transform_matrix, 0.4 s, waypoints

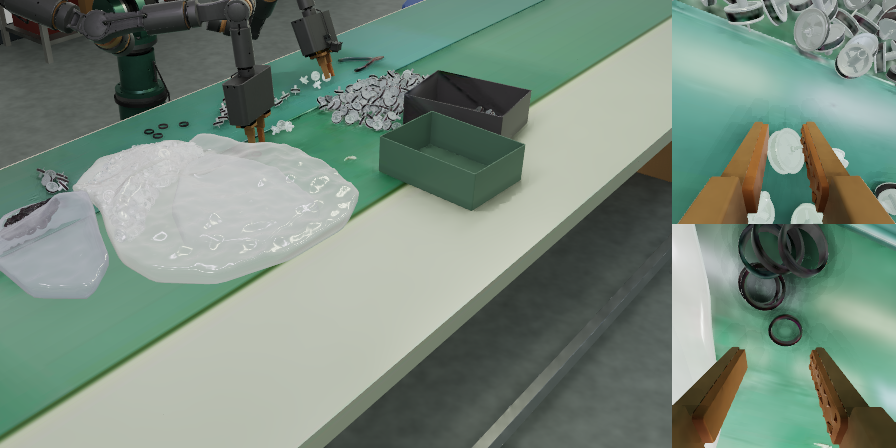R 626 -170 27, 14 -1 -99, -31 95 -6, 33. L 497 220 33, 43 -3 -90, 27 -95 16, 17. Camera 1802 -1306 826, -55 65 -53, 77 64 0
right matrix: -0.940 -0.311 0.139 0.626 -0.315 0.949 -0.012 -0.170 -0.128 -0.056 -0.990 0.027; gripper: 0.033
left matrix: 0.861 0.266 0.433 0.497 0.308 -0.951 -0.028 0.220 0.404 0.157 -0.901 0.033; gripper: 0.017

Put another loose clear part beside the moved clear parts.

right matrix: -0.942 -0.310 0.131 0.625 -0.315 0.949 -0.020 -0.167 -0.119 -0.060 -0.991 0.023
left matrix: 0.858 0.265 0.440 0.496 0.308 -0.951 -0.027 0.220 0.412 0.159 -0.897 0.031; gripper: 0.003
